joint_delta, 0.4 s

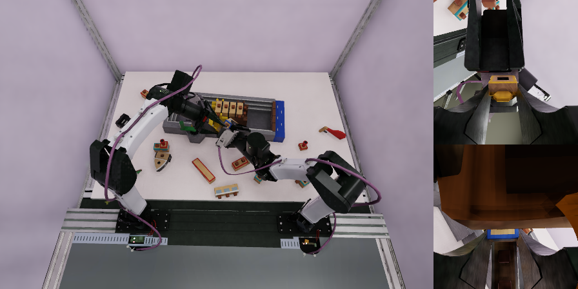R joints 46 90 34 51 8 -44, 340 -23 160, 79 61 -9, 48 -53 70, 31. L joints -25 96 89 -53 49 -66, 269 14 254, -2 -81 -59, 47 -52 71, 31. Camera -168 6 935, 48 2 -88, 2 -100 -2

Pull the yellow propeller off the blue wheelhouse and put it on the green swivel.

R504508495447545494469 L494476508478532489469
